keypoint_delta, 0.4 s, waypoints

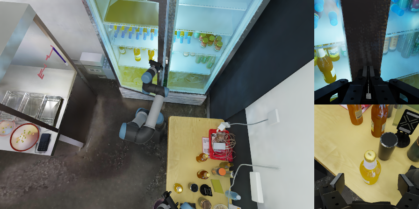R 119 1400 -172, 48 82 32, 55 0 -83, 75. L 20 1258 891, 36 47 80, 91 0 -41, 1. Camera 1695, 0 93 37, 100 0 0

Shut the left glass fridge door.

R500500500498500504503500496 L505501510493499504501498500
